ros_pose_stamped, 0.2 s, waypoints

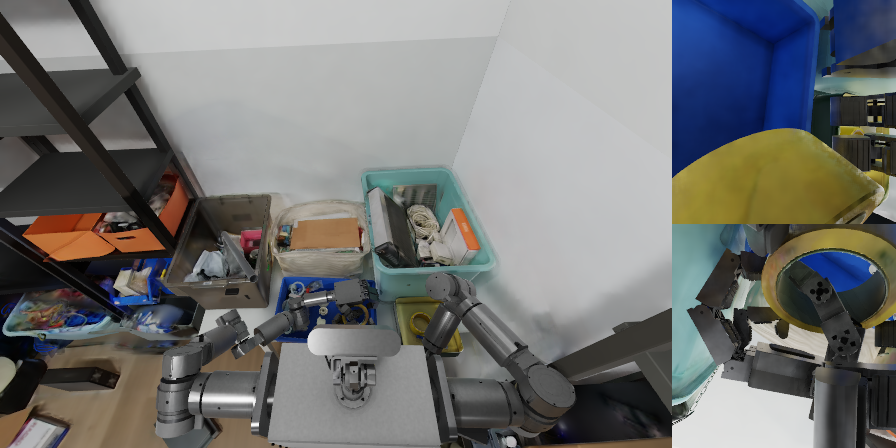R 311 -29 150, 99 -6 -12, -8 -98 -16, 86, tips -58 -49 146, -93 -155 147, -63 -165 144, -6 -90 64. L 369 -65 135, -21 -30 -93, 54 -83 15, 21, tips -57 92 118, -57 116 114, -34 140 123, -11 105 33. Camera -111 8 1214, 66 5 -75, 3 -100 -3
right_pose: {position: {x: 0.3107, y: -0.0295, z: 0.1501}, orientation: {x: -0.743, y: 0.080, z: -0.664, w: 0.033}}
right_gripper: {position: 0.0860}
right_thumb: {thumb_x: -0.0584, thumb_y: -0.0490, thumb_z: 0.1461}
right_index: {index_x: -0.0926, index_y: -0.1550, index_z: 0.1473}
right_middle: {middle_x: -0.0626, middle_y: -0.1654, middle_z: 0.1442}
right_ring: {ring_x: -0.0056, ring_y: -0.0900, ring_z: 0.0637}
left_pose: {position: {x: 0.3687, y: -0.0655, z: 0.1347}, orientation: {x: 0.945, y: 0.266, z: -0.145, w: 0.119}}
left_gripper: {position: 0.0208}
left_thumb: {thumb_x: -0.0569, thumb_y: 0.0922, thumb_z: 0.1183}
left_index: {index_x: -0.0570, index_y: 0.1157, index_z: 0.1141}
left_middle: {middle_x: -0.0335, middle_y: 0.1401, middle_z: 0.1226}
left_ring: {ring_x: -0.0111, ring_y: 0.1049, ring_z: 0.0325}

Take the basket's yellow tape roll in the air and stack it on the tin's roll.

right_pose: {position: {x: 0.3105, y: -0.0294, z: 0.1500}, orientation: {x: -0.743, y: 0.081, z: -0.664, w: 0.033}}
right_gripper: {position: 0.0619}
right_thumb: {thumb_x: -0.0590, thumb_y: -0.0493, thumb_z: 0.1461}
right_middle: {middle_x: -0.0624, middle_y: -0.1650, middle_z: 0.1441}
right_ring: {ring_x: -0.0056, ring_y: -0.0901, ring_z: 0.0639}
left_gripper: {position: 0.0419}
left_thumb: {thumb_x: -0.0569, thumb_y: 0.0879, thumb_z: 0.1231}
left_index: {index_x: -0.0591, index_y: 0.1217, index_z: 0.1180}
left_middle: {middle_x: -0.0366, middle_y: 0.1480, middle_z: 0.1255}
left_ring: {ring_x: -0.0111, ring_y: 0.1049, ring_z: 0.0323}
